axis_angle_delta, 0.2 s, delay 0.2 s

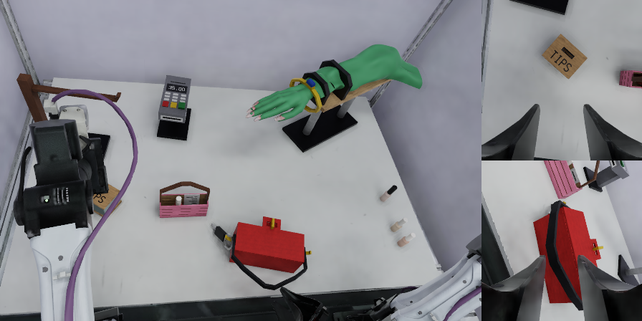R 40 -36 141, 70 69 -18, 54 -35 76, 34. L 272 353 242, 75 10 -65, 14 -99 1, 46. Camera -118 200 859, 56 -21 -80, -11 -98 18

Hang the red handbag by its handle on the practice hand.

right position: 0.8 -1.6 -1.8; rotation: -0.75 -0.38 0.55 13.3; gripper: 3.4
left position: 0.0 0.0 0.0; rotation: -0.15 0.99 0.01 0.1; gripper: 4.6
